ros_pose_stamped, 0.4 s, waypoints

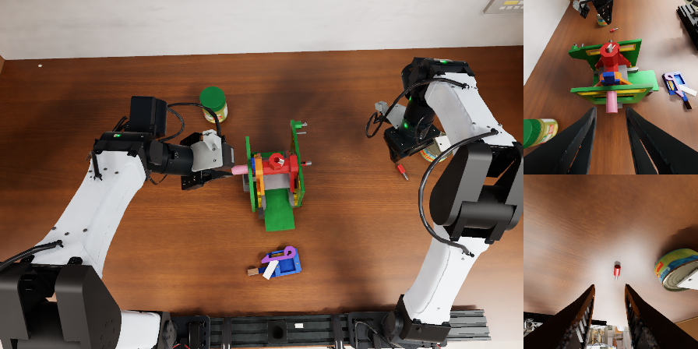R 386 -312 69, -19 -10 -98, 39 -92 2, 39. L 330 103 162, 14 -74 -66, -99 -7 -14, 37. Camera 67 31 785, 36 0 -93, -2 -100 -1
right_pose: {position: {x: 0.3857, y: -0.3123, z: 0.0690}, orientation: {x: 0.974, y: 0.198, z: -0.104, w: 0.030}}
right_gripper: {position: 0.0392}
left_pose: {position: {x: 0.3301, y: 0.1032, z: 0.1616}, orientation: {x: 0.647, y: -0.642, z: 0.342, w: 0.231}}
left_gripper: {position: 0.0371}

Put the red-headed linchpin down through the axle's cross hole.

right_pose: {position: {x: 0.3892, y: -0.3255, z: 0.0595}, orientation: {x: 0.975, y: 0.185, z: -0.123, w: 0.029}}
right_gripper: {position: 0.0405}
left_pose: {position: {x: 0.3300, y: 0.1029, z: 0.1618}, orientation: {x: 0.646, y: -0.641, z: 0.342, w: 0.232}}
left_gripper: {position: 0.0380}
